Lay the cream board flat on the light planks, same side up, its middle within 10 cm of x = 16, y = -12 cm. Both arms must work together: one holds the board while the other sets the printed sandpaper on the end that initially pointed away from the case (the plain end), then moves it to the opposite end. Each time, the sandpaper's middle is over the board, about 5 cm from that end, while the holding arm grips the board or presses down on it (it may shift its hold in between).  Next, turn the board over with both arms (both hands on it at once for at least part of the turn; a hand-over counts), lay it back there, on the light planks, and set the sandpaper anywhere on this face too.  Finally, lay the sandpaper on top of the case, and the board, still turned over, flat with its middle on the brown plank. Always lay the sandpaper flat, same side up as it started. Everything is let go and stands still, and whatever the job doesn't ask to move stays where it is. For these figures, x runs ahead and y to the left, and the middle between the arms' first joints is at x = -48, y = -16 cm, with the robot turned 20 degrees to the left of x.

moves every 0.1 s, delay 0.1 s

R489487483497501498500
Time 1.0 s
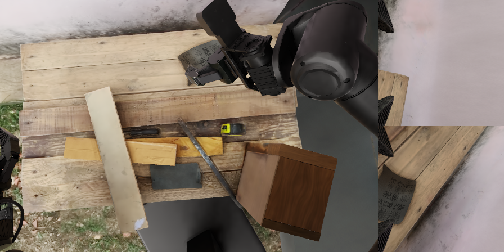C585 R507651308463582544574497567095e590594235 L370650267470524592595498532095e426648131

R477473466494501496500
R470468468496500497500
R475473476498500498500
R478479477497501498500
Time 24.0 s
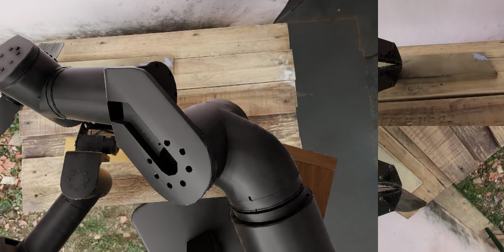C585 R398660294450584521436448556003e503568251 L445685308506553584496585447000e410627176

R513540487 L501506497
R513537488 L501506497
R509525491 L501506497
R510524494 L501506497
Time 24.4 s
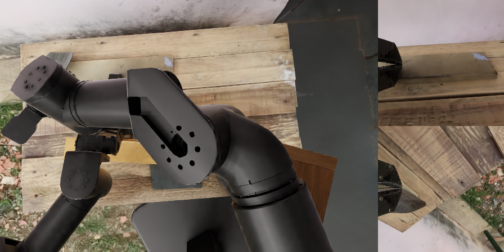C585 R400671290449583521436447556003e505577252 L445685308506553584496585447000e410627176

R510525495e506518501 L501506497
R511527494e506520501 L501506497
R510521495498501498496 L501506497
R508518497 L501506497
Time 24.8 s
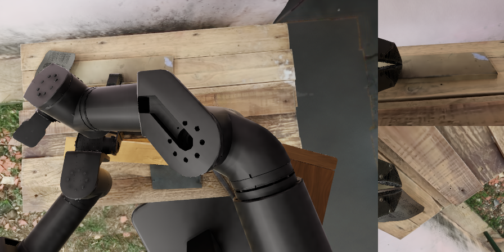C585 R401677289449583521436447555006e506581252 L445685308506553584496585447000e410627176

R507516498 L501506497
R507517498 L501506497
R506516498e503514499 L501506497
R506517498e504515499 L501506497
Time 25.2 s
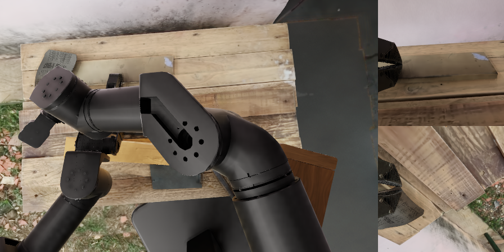C585 R402680288449584520435447555007e506583252 L445685308506553584496585447000e410627176

R506514498 L501506497
R507509499498501499526 L501506497
R507505500499501499526 L501506497
R505503500499500499522 L501506497
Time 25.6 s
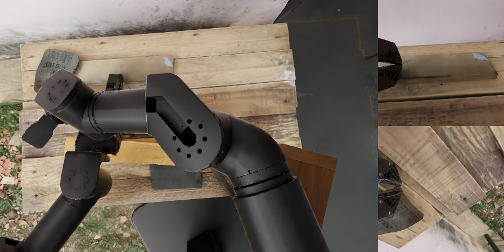C585 R402682288449584520436448556010e507586252 L445685308506553584496585447000e410627176

R501501498500500499509 L501506497
L501506497
L501506497
R499501497 L501506497
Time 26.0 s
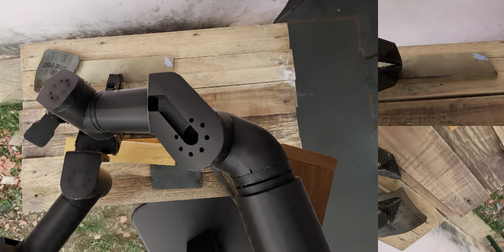C585 R404683289450584521436448556032e508586252 L445685308506553584496585447000e410627176

R499501497 L501506497
R499501498 L501506497
L501506497
L501506497
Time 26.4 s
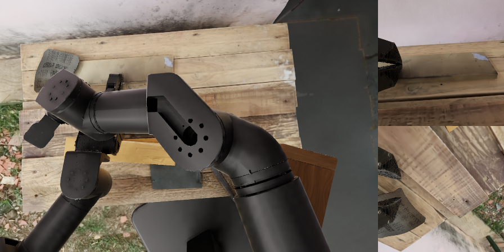C585 R404683288450584520435449556032e507586252 L445685308506553584496585447000e410627176

L501506497
L501506497
L501506497
L501506497
R494501501500500500496 L501506497
R488502502 L501506497
R490502499499499500468 L501506497
R496502497499499500470 L501506497
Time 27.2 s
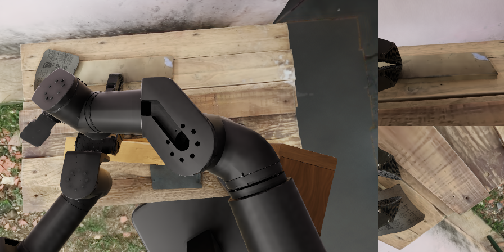C585 R401683289451585520435449556025e505587251 L445685308506553584496585447000e410627176

R499501499500500500480 L501506497
R502503500500500500489 L501506497
R502503499500500500489 L501506497
R502503499500500500489 L501506497
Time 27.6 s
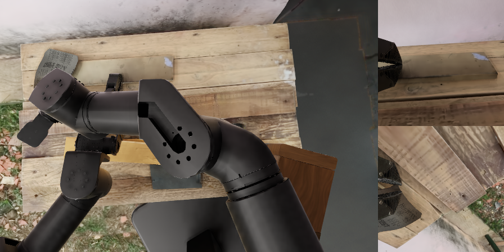C585 R400683289450584520435448556011e504587250 L445685308506553584496585447000e410627176

R500489502 L501506497
R498475504 L501506497
R492459511 L501506497
R487452516500500500492e498485502 L501506497
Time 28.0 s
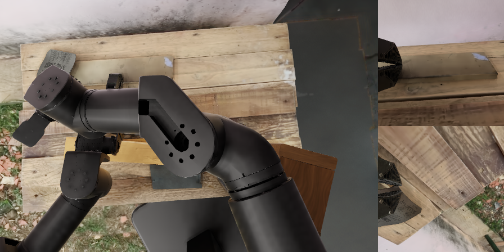C585 R400680289450585520435449556009e505585251 L445685308506553584496585447000e410627176

R488449516500500501495e500484502 L501506497
R489448513 L501506497
R507462513501498503500 L501506497
R520476514502496504500 L501506497
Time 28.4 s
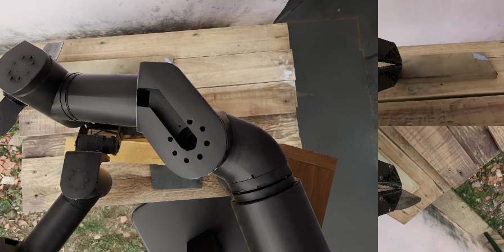C585 R397663293451585519434450557003e504579252 L445685308506553584496585447000e410627176

R533491516501495504498 L501506497
R535494516501494504498 L501506497
R536494516500495504498 L501506497
R536494516500495503498 L501506497
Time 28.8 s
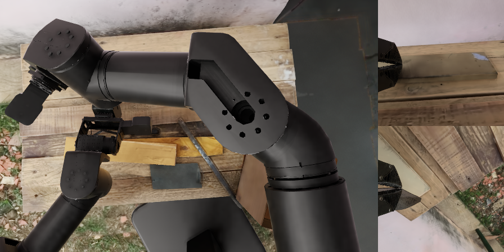C585 R409658298445582515433446551003e520575258 L445685308506553584496585447000e410627176

R535494516501495504498 L501506497
R535494515501495504498e538504505 L501506497
R536495515501495504498e536505503 L501506497
R535496514500495504498 L501506497
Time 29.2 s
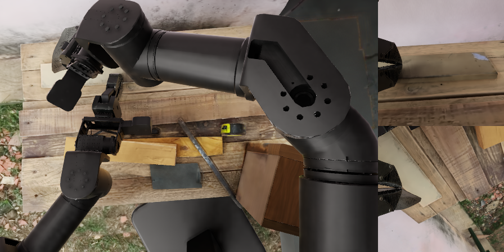C585 R424657303441580511431443544003e535576260 L445685308506553584496585447000e410627176

R536497514500495504498 L501506497
R536497516500495503498 L501506497
R537498514500495503498 L501506497
R536499511501496503498 L501506497
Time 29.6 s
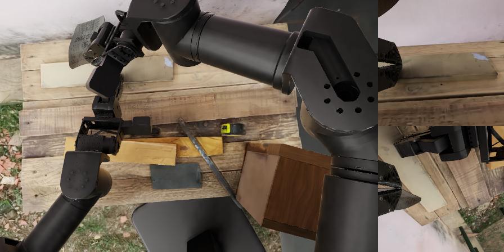C585 R437656306436577505430440538003e546577260 L445685308506553584496585447000e410627176

R537501506501496503498 L501506497
R537502501500496503498 L501506497
R536504497500496503498 L501506497
R536505495500496503498 L501506497
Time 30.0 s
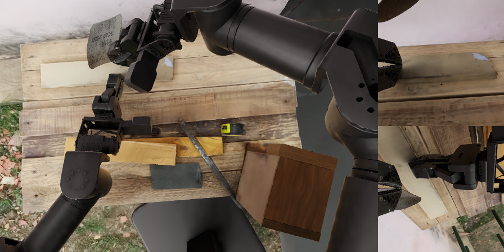C585 R451658307433575501430437533003e555578258 L445685308506553584496585447000e410627176

R536505492500496503498 L501506497
R536505491500496503498 L501506497
R536505491500496503498 L501506497
R535505491500496503498 L501506497
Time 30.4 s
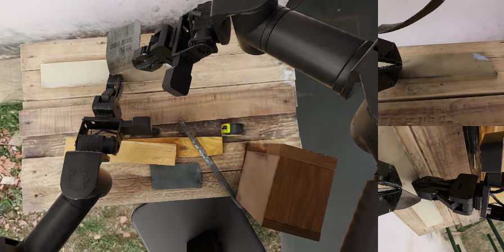C585 R465660303431572496430434528003e564578255 L445685308506553584496585447000e410627176

R535505493500497503498 L501506497
R536505493500497503498 L501506497
R535507493500497502498 L501506497
R533508494500497502498 L501506497
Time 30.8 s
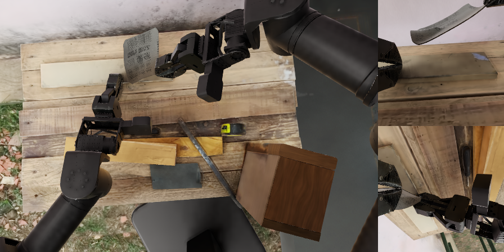C585 R477663299429570493431432525003e571579252 L445685308506553584496585447000e410627176

R522517496 L501506497
R513526499e497516499 L501506497
R508530496e493518500 L501506497
R505525495 L501506497
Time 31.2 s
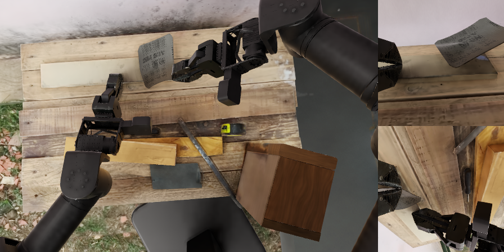C585 R488671297428569491431431523003e573583251 L445685308506553584496585447000e410627176

R505521496 L501506497
R501511498 L501506497
R501512498 L501506497
R501513498 L501506497
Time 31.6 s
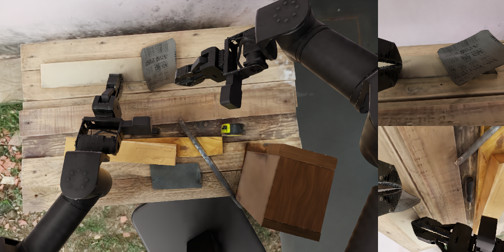C585 R489677296427568491432430523003e571587251 L445685308506553584496585447000e410627176

R502514497 L501506497
R502512497 L501506497
R502511498 L501506497
R502511498 L501506497
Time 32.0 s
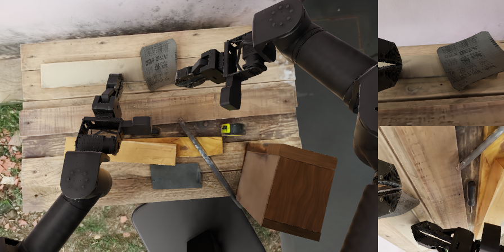C585 R489681296427567491433430523005e569588251 L445685308506553584496585447000e410627176

R502512498 L501506497
R502508498500498499528 L501506497
R501503498500498499528 L501506497
R499499498500499500522 L501506496
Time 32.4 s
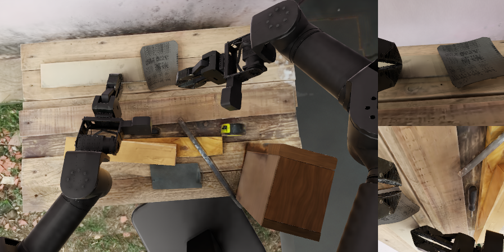C585 R491684296428568490431431523017e568590252 L445685308506553584496585447000e410627176

R497496500500500501509 L501506496
R498496502 L501506497
R498496502 L501506497
R498496502 L501506497
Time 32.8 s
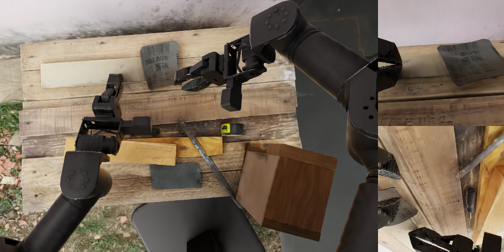C585 R491684295428568490431431523032e568590252 L445685308506553584496585447000e410627176

R498496502 L501506497
R498497502 L501506497
R499498501 L501506497
R499498501 L501506497
L501506497
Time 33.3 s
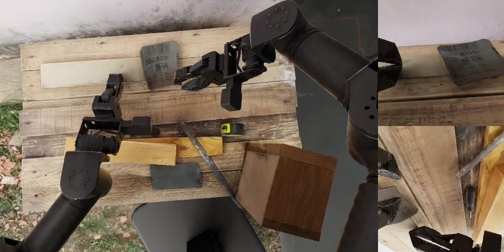C585 R490683295428568490432431523032e568590252 L445685308506553584496585447000e410627176

L501506497
L501506497
L501506497
R501500501503508498496 L501506497
R501499502507515497500 L501506497
R504496496506516498500 L501506497
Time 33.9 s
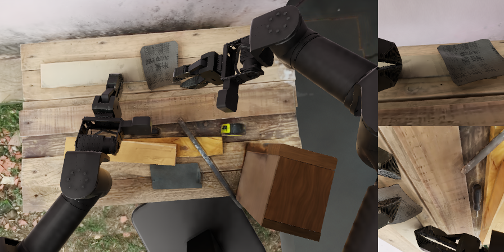C585 R490684297429570499432431525031e572588250 L445685308506553584496585447000e410627176

R503496495505514499500 L501506497
R502498495502507500471 L501506497
R502501494500502500471 L501506497
R501501499500500500480 L501506497
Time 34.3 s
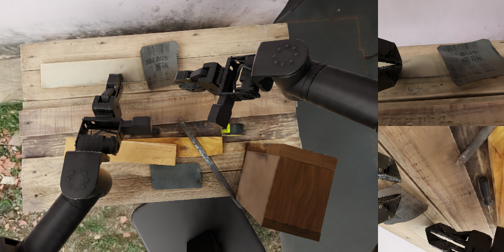C585 R490682297430570514435430531014e584584243 L445685308506553584496585447000e410627176

R501503499500500499494 L501506497
R502503499499500499494 L501506497
R502503499499500499494 L501506497
R500490500 L501506497
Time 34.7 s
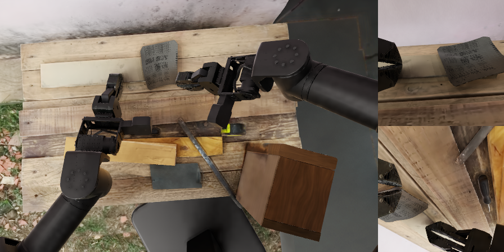C585 R490682297430570514436430531007e585584243 L445685308506553584496585447000e410627176

R498477501 L501506497
R494466503 L501506497
R490462505 L501506497
R496464506 L500493495499499499500
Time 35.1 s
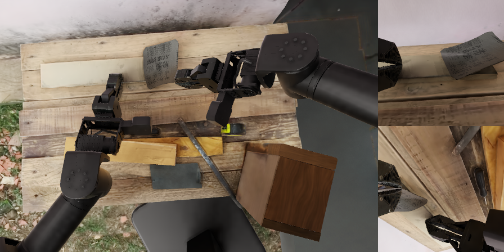C585 R489674297432572513434432532003e587581242 L445685308506553584496585447000e410627176

R503466507 L499481493499498497500
R517478509501502501500 L496475490501496492540e483497491
R526487511501503500498 L493474489502493487540e483501486
R534495512500503499498 L489478485502492485538
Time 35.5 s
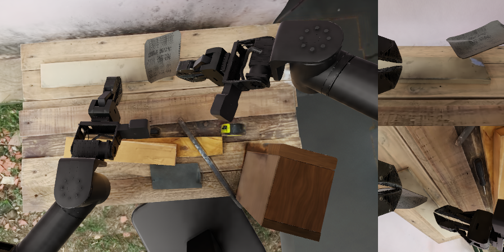C585 R493665299432572514435432533003e590578239 L444681303507555583505583444015e406627173

R536496514500504499498 L490482482502491482520
R536497514500504499498 L488486480502490482509
R536497513499503499498 L487485481502489482500
R536497513499504499498 L488484480502490481500
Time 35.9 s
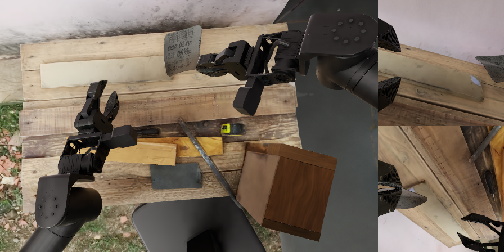C585 R507664303434573516435433536003e594577235 L440676295509553584532579447044e402631163

R536497514500504500498 L487484480502490481500
R535497513500503500498 L485485480501489482500
R536498514500504499498 L486485480501489482500
R536498513500504499498 L486485480502489482500
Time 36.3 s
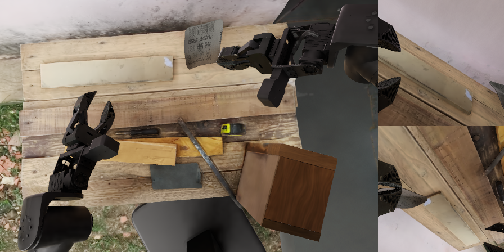C585 R521664307436574518436435539003e596577233 L436671287512550586558567453044e401636152

R536498512500503499498 L485486480502489482500
R529506510500503499498 L485487479501490482500
R521513508 L484486479501489482500
R512524500 L483486479501489483500
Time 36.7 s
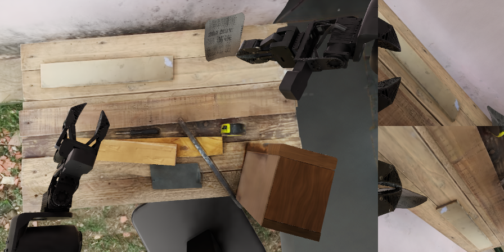C585 R533664311438575521436435542003e597577232 L433667279513547587576551461044e404640142

R507529496 L485486479501489482500
R506532492 L484486480501489482500
R507531492 L484486479501489482500
R507531493499500499531 L486489484501491487500
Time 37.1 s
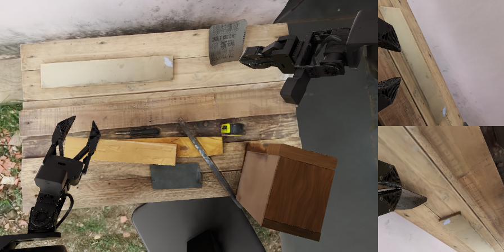C585 R538675311437575522437435542003e594580235 L428662270513544589593526473044e411644131

R506533494498500499530 L488492489501493491500
R506514495499500500524 L492495495501496496500
R508496494499499500510e506501494 L494497499
R510478495 L496498501
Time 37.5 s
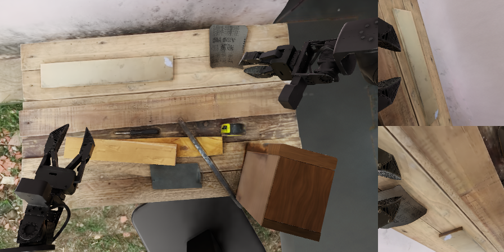C585 R540685309438576521436436543030e591583238 L426660266512543590597516480044e416645126

R512471496 L496497501
R501470496499502501500 L496497501
R486469501499503501500 L496497501
R473478502498504501540 L497498501
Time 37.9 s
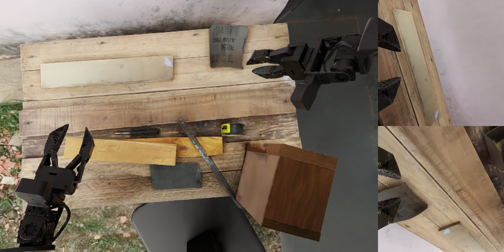C585 R544676306439577519436438545033e596579233 L425660266512543590597516480044e416645126

R468486502496506501540 L498498501
R463495500493507500540 Le494498500
R461499500493508500535 Le494498500
R457500500493508500523
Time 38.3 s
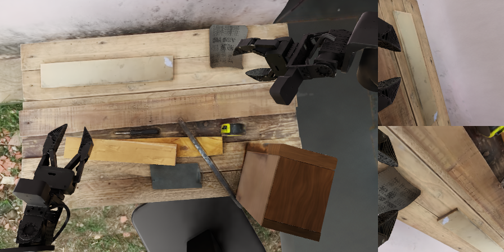C585 R534672307442579520440442555071e598577231 L425660266511542590597516481044e415645126

R457500498492507500514
R456499499492507500505
R457500500493507500500
R456500499493507500500
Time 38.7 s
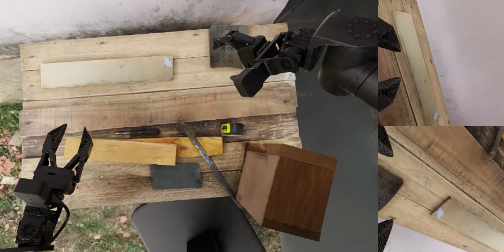C585 R518674308446582517448451570095e594579235 L425660266511542590597516481044e415645126

R456500499492507500500
R455499499492507500500
R456499500493507499500
R456499500493507499500
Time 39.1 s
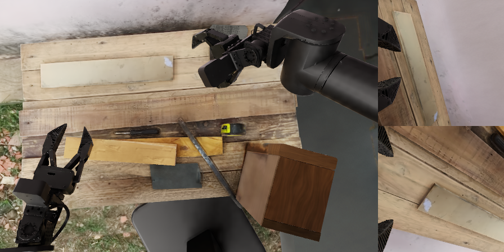C585 R503676308450585514457461582095e587581242 L425660266511542590597516481044e414645126

R455499500493508500500e474512516
R456500500493508500500e471513516
R458503497491508500500
R459504498491508499500
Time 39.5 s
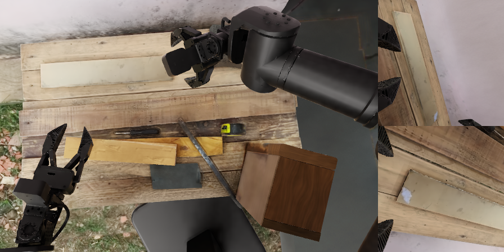C585 R488677309453588510467472590095e576585248 L425660266511542590597516481044e414645126

R457501501493508500500
R456499501493508500500
R457500501493508499500
R457499501492508499500
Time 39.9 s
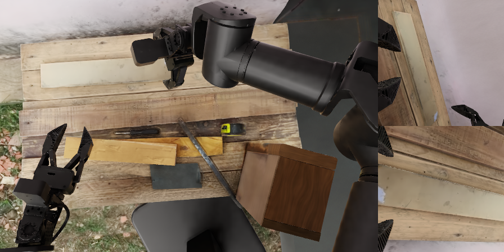C585 R476679309455589506477482596095e564588254 L425660266511542590597516481044e414645126

R459499500493507500500
R472498501496504501500
R477498501497504500500
R480499502496505500500
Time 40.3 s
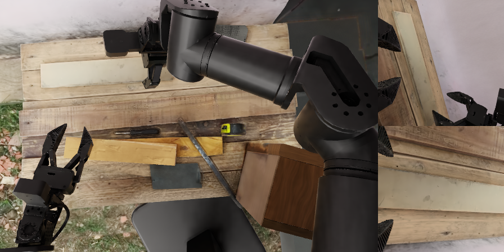C585 R462680309457590501486492599095e550590257 L425660266511542590597516481044e414645126

R477498500497503500500
R483498501498503500500
R486498501498503500500
R490497501
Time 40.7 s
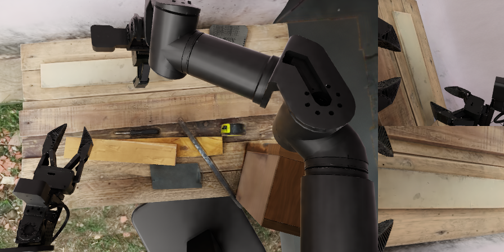C585 R456681309458591499492497600095e541591257 L425660266511542590597516481044e414645126

R491497501499501501500
R491497501499501501500
R490498501498502501500 Le495498499
R488498500 Le495498499
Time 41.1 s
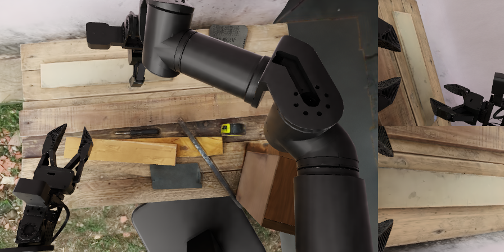C585 R453681310458591498494499600095e538592257 L425660266511542590597516481044e414645126

R490498501499502500500
R494497500
R496496500
R497497501
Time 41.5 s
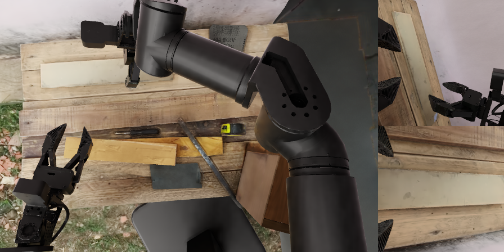C585 R451681309458591498496501600095e534592257 L424659266511542590597516481044e413645126

R497497501
R497497501
R498497501
hold
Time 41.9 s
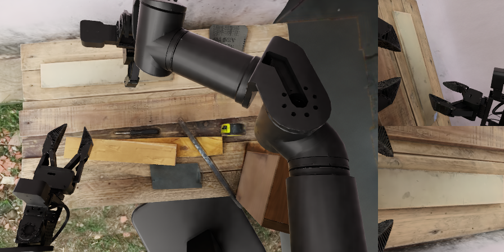C585 R451681310458591498496501600095e534592257 L425660266511542590597516481044e413644126

hold
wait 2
R493513499
R487524499
R489523496
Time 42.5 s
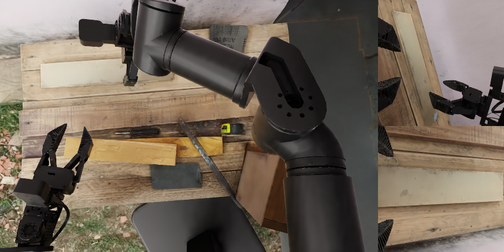C585 R449682311457590499497500600095e532593257 L425660266511542590597516481044e413644126

R492521495
R493518498
R495515496
R498510497
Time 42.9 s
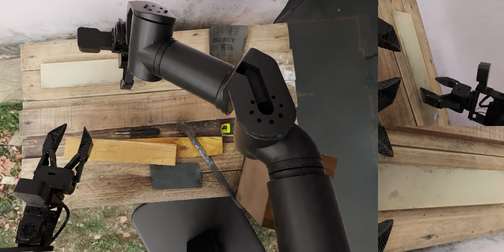C585 R445689310457590499497500600095e526596255 L425660266511542590597516481044e413644126

R499506499
R500505499500499500460
R500503498500499500460
R502503499500500500460
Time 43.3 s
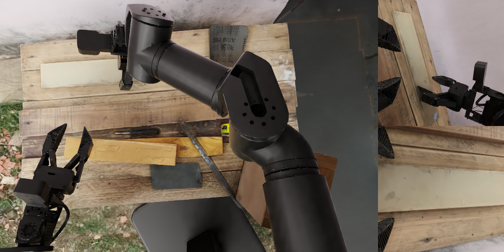C585 R444691310457590498496500600084e524597254 L425660266511542590597516481044e413644126

R502503499500500500460
R502503499499500499460
R502502499499500499460
R502490499
